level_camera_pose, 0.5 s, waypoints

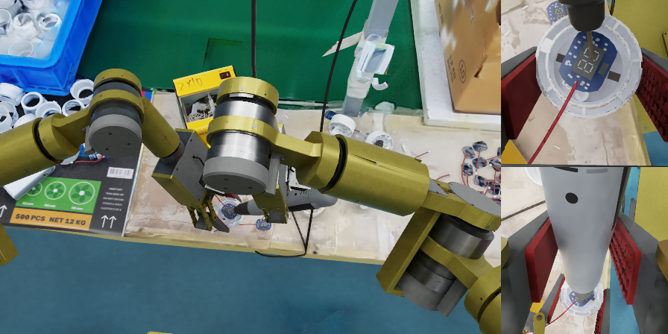R 52 774 324, 16 98 8, -8 10 -99, 31. L -42 873 343, 39 91 -15, -35 0 -94, 51. Camera 947, 0 89 45, 100 0 0
R513693331516598508492510401031 L490718336539591485465500406051

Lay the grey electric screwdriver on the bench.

R514689331516598509492510401020 L490718336539591485465500406040
